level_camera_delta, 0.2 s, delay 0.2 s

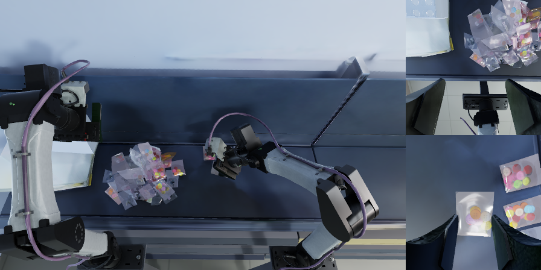R 87 831 378, -63 76 17, 23 -3 97, 45. L -322 597 361, -1 89 45, 100 1 0, 83. Camera 898, 2 85 53, 100 -2 0

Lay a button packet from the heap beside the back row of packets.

R559485534507549505496 L529535508502492504490
